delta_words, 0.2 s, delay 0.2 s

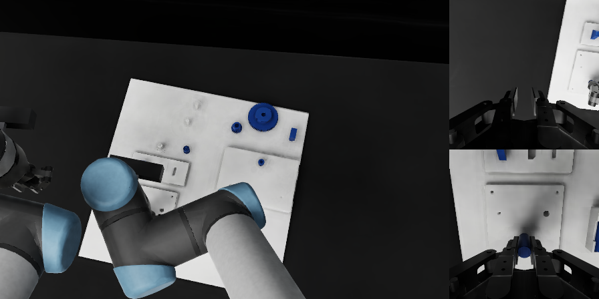R -162 1023 205, 0 100 0, 98 0 -20, 14. L -336 904 248, 0 100 0, 100 0 -8, 21. Camera 1069, 0 95 32, 100 0 0

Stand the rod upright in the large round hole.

R down 1 tipaway 0 open 13
